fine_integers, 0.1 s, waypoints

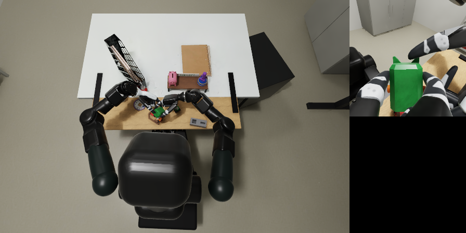R 374 64 178, -58 69 -42, 70 69 16, 45, tips 9 38 211, 15 96 203, -3 55 138, -25 64 135, -47 75 136. L 390 63 168, -67 -71 -21, 62 -39 -68, 75, tips 4 28 177, 14 149 185, 25 88 133, 47 96 126, 69 107 120. Camera 31 -35 1120, 32 0 -95, 4 -100 1
37406,6416,17834,-6983,-19524,-6616,4541,916,3813,21088,1476,9645,20344,-255,5464,13774,-2534,6358,13528,-4735,7495,13551,39030,6321,16824,16978,17155,-19595,7453,367,2827,17727,1361,14908,18495,2516,8826,13329,4699,9558,12608,6879,10651,12027

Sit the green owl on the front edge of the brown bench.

37400,6403,17827,-6919,-19453,-6561,0,932,3750,21086,1474,9634,20343,-254,5465,13773,-2533,6358,13528,-4734,7496,13550,38439,6095,16424,16866,17348,-19679,3819,474,3405,18162,1474,14400,18556,2516,8826,13328,4699,9558,12608,6878,10651,12026
